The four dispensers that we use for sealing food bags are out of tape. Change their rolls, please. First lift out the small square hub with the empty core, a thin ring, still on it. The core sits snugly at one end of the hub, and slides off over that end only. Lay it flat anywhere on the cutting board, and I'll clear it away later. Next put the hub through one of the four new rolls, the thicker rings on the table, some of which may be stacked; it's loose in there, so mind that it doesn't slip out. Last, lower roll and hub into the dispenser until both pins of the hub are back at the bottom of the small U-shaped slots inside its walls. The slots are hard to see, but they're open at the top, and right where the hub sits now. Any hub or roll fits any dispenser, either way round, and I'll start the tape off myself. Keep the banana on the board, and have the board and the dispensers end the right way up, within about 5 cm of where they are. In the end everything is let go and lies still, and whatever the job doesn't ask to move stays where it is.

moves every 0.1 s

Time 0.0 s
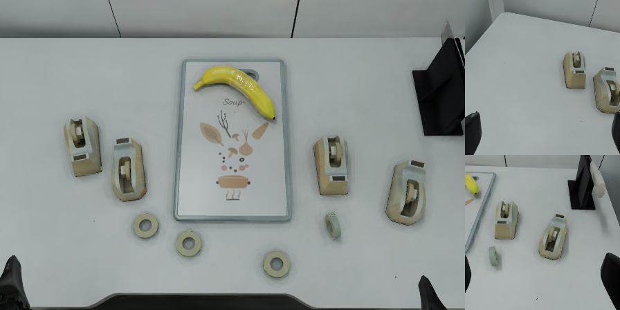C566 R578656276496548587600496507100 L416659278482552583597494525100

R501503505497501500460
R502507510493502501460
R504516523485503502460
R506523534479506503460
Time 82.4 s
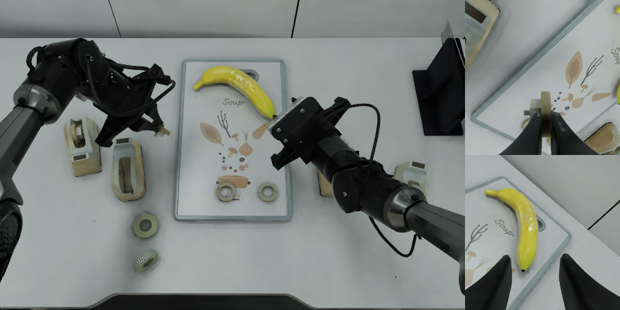C566 R523679353463545581570456556035 L469683348538592507556471578006

R457471503541493484500 L536475528486463474495
R460473501538496484500 L537473527485463474495
R465475500534499486500 L538472527484464474495
R476481501525501490500 L539470525482464474495
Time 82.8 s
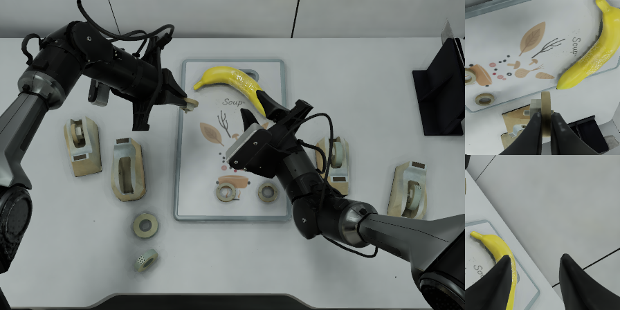C566 R509670352461517591555425537035 L480676356558580512510478597006

R484484502518501494500 L540470525482465474495
R492491503510502497500 L541472518483469476495
R498496504505502499500 L540474511484473478495
R500498504 L532480505488481484495
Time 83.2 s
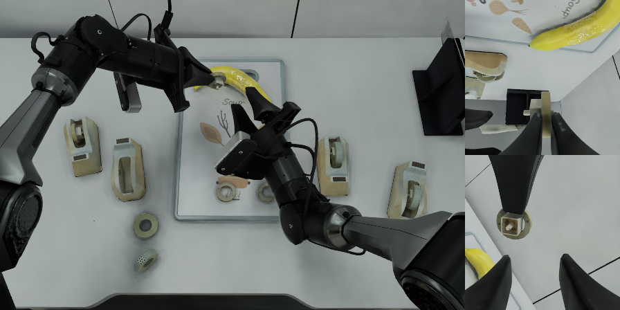C566 R506667352462508592551419528035 L492669362570568521472500596006

R500499504 L524485502492487488495
R500499503 L514490500496494493495
R500500503 L507493500499498497495
R500500503 L504494499
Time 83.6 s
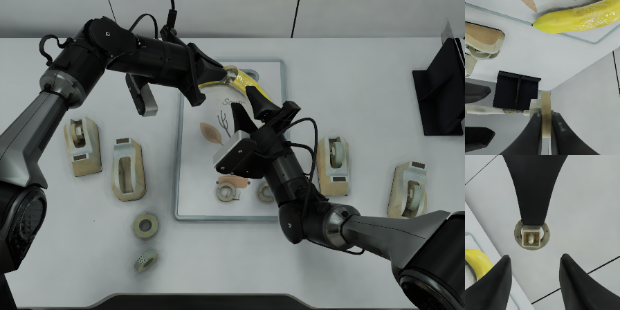C566 R506667353462507592552419527035 L496667362573564523464508593006

L503495499
L503495499
L503495499
L503495499
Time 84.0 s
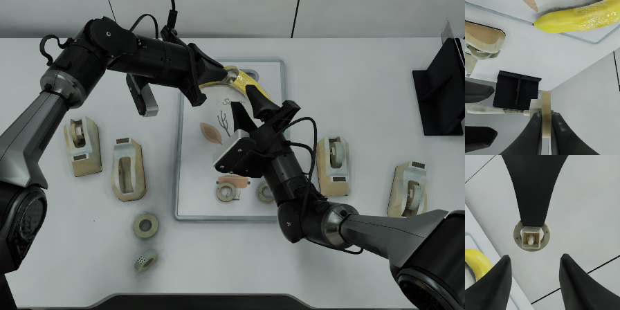C566 R506667353463507593552419527035 L496667362573564523464508593006

L502495499
L501496499
L500497499
L500498500
L500498500
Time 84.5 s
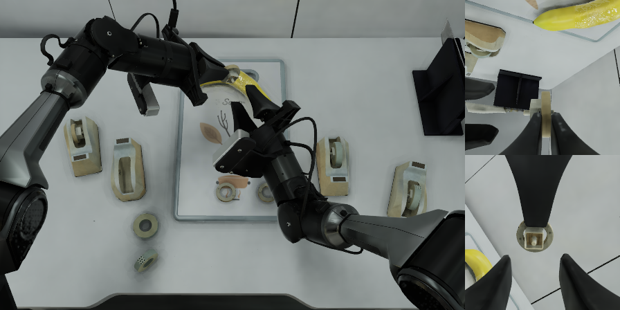C566 R506667353463507593552419527035 L496667362573564523464507593006

hold
hold
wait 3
R498500504499500501500
R496499508
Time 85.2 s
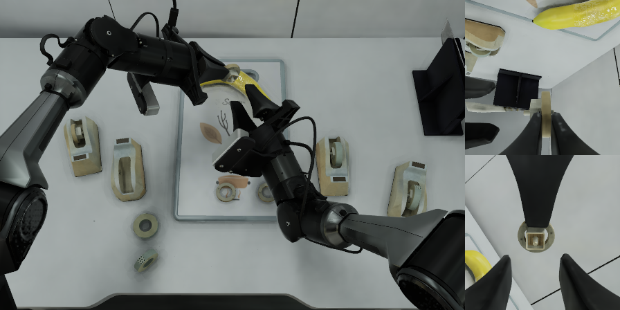C566 R506667353463507593552419527035 L496666362573564524464507593006

R493500512498499502500
R492502515498498503500
R493504516497498503500
R493504515497498502500
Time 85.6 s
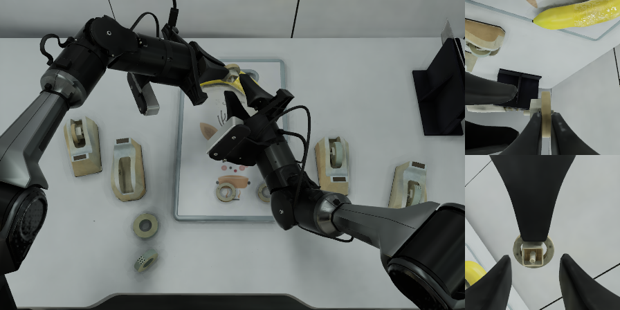C566 R503666358462505592555421527035 L496666362573564524464507593006

R494504512
R494504510
R497504506
R498503503
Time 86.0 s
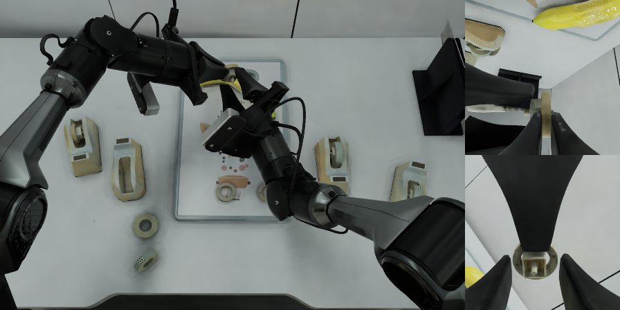C566 R502667361462506592555422528035 L496666362573564524464507593006

R500503502
R500503501
R500503501
R500503501
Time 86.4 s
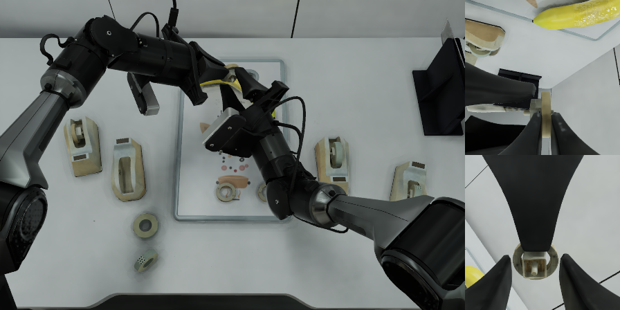C566 R502667361461506592555422529035 L496666362573564524464507593006

R500502501499500500465
R500501500500500500465
R500500500500500500479
R500500500500500500484
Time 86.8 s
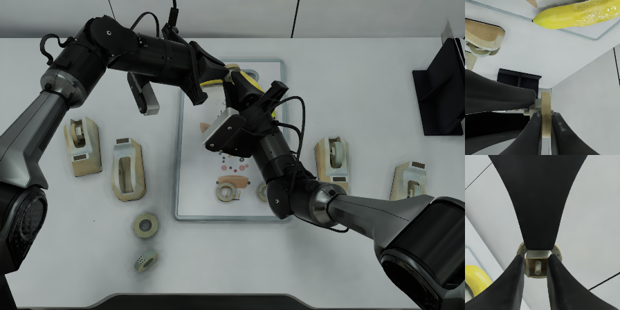C566 R501667361461507592555422529016 L496666362573564524464507593006

R500500500500500500484
R500500500500500500484
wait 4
L498500505
L496501509
L494501515
L492502520
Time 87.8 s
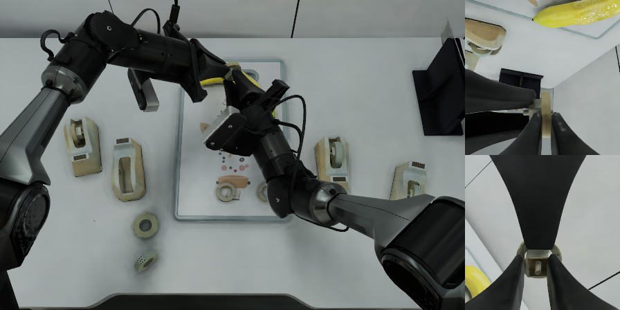C566 R502667362461507592555422529016 L497666363574564521466508594006

L488506524504501502495
R499501498 L483510529509503503495
R498501498 L479521531519509508495
R498501498 L478531529526516512495
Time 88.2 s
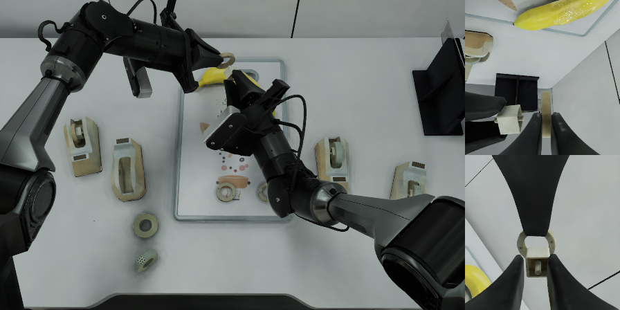C566 R502667362461507592555422529016 L493668370573564523474496596006

L486540519530522516495
L493543512533526517495
L497545506533527518495
L500547502533527518495
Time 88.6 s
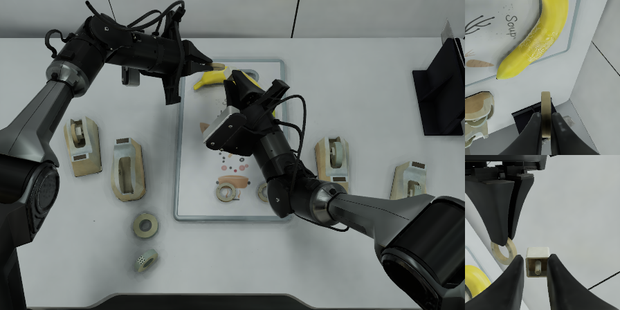C566 R502667362461507592555422529016 L490680374568568526506459591006

L504547499532527518495
L506546498531527518495
L507545497530526518495
L508545496530525518495
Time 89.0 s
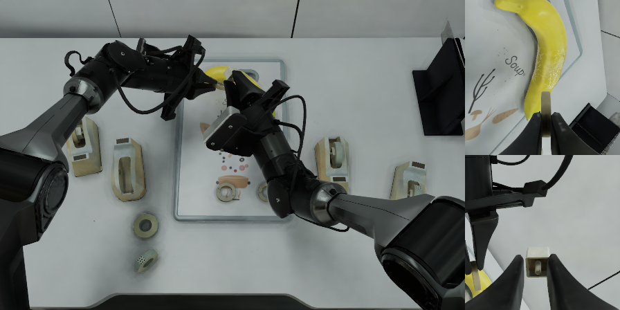C566 R502667362461507592555422529016 L491693372564571530541436565006

L510541494526522516495
L511538494522518514495
L509531495514512509495
L506527497508507506495
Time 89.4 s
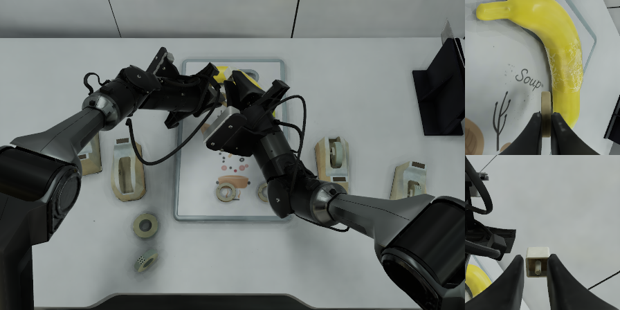C566 R502667362461507592555422529016 L495702370561571534560430538006

L503524498503503503495
L501522499
L500518498
L499514498
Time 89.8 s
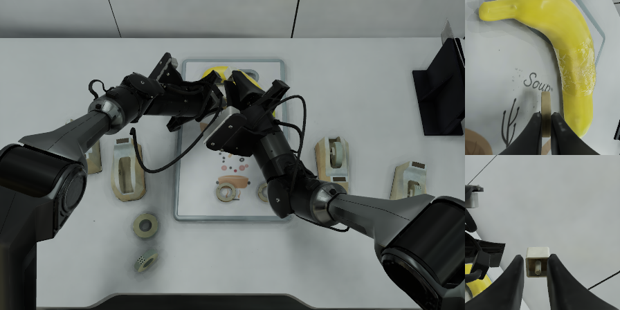C566 R502667362461507592555422529016 L495706370561571534562430536006

L499510498
L499509498
L499509498
L499509498
